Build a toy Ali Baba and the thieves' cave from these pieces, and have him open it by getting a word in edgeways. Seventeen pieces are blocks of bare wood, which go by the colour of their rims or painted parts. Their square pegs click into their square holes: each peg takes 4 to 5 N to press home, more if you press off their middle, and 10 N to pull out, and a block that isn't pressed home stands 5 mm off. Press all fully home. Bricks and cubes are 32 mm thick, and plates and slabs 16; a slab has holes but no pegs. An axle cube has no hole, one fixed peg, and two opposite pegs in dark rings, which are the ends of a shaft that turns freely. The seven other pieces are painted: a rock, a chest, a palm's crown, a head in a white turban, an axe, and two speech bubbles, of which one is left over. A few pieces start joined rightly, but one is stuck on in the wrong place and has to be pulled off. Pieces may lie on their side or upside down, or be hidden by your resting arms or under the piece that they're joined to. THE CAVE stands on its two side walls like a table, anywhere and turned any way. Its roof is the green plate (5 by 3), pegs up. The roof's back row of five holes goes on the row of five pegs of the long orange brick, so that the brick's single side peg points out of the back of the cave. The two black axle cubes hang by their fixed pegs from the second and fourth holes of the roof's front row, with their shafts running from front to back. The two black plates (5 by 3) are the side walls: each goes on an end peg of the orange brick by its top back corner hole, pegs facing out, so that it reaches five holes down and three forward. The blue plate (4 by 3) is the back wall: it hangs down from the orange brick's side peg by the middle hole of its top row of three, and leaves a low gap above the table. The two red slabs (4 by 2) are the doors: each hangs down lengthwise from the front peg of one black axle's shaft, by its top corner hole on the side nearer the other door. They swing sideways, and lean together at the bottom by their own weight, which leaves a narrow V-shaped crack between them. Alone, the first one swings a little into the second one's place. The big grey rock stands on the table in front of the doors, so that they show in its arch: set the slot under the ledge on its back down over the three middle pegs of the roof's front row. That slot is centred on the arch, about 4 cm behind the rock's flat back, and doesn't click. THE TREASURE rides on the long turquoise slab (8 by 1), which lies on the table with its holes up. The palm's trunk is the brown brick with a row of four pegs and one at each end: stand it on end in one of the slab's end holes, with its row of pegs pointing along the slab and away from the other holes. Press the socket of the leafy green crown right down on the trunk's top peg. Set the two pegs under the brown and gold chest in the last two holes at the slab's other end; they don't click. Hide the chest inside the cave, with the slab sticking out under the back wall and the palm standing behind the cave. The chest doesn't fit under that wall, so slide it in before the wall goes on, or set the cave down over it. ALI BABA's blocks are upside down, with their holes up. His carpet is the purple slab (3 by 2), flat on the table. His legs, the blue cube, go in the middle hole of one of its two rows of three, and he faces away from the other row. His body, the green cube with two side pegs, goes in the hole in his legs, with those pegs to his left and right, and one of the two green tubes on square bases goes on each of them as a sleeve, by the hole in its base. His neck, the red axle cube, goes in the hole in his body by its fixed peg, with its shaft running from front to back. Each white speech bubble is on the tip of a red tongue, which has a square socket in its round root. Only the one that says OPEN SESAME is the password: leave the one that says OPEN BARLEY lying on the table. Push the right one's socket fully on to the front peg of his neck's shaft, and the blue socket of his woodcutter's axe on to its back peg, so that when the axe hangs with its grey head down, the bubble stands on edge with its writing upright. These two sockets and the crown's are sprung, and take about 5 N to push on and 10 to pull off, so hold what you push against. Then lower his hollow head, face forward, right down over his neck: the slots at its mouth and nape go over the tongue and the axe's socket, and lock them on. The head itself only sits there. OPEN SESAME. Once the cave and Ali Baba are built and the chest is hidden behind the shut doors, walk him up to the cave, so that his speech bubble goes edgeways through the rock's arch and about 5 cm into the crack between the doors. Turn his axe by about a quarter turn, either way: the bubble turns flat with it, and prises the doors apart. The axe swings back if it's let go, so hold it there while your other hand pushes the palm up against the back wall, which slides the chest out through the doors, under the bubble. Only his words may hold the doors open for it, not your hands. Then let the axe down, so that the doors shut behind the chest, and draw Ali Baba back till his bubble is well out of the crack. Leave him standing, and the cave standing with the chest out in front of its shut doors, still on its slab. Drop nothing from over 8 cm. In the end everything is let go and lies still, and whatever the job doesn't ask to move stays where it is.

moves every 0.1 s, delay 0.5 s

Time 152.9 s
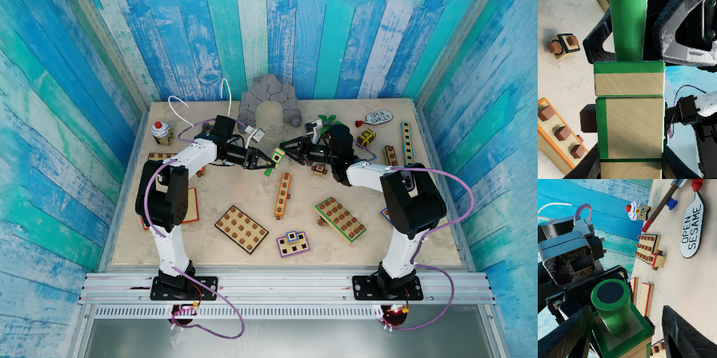C560 R504694389407517532525594523043 L498698376594531488520417448031

R503497505502502501500 L500502498497500500490
R504497505502502501500 L500502498497500500490
R503496505502502501500 L500502499497500500490
R503496505502502501500 L500502499497500500490
R503496505502502501500 L500502499497500500490
R504497505502502501500 L500502499497500500490
R504496505502502501500 L500502499497500500490
R503496505502502501500 L500502499497500500490
R503497505502502501500 L500502499497500500490
R503497505502502501500 L500502499497500500490
R503497505502502501500 L500502499497500500490
R503497505502502501500 L500502498497500500490
R503496505502502501500 L500502498
R503497505502502501500 L500502498
R503497505502502501500 L500502499497500500490
R503497505502502501500 L500502498
R503497505502502501500 L500502499
R503497505502502501500 L500502499
R503497505502502501500 L500502499
R503497505502502501500 L500502498
R503497505502502501500 L501502498
R503497504502502501500 L500502499
R503498504 L500502499
R503498504 L500503499
R503498504 L500503499
R503498504 L500503500
R513497500 L499504500
R522495497 L499504500
R531494492 L499504500
R537489488 L500504499
